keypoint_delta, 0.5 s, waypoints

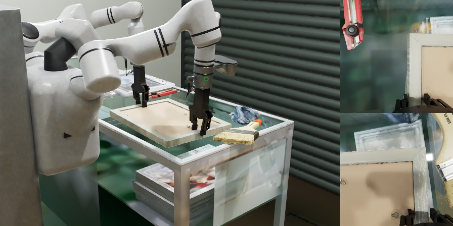R 88 463 1218, -5 100 8, 56 9 -82, 38. L -106 463 1484, 5 100 -7, 58 -9 -81, 38. Camera 494, 0 32 95, 100 0 0

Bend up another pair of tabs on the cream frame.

R497498504516504478493498514 L502500496485503521510498487
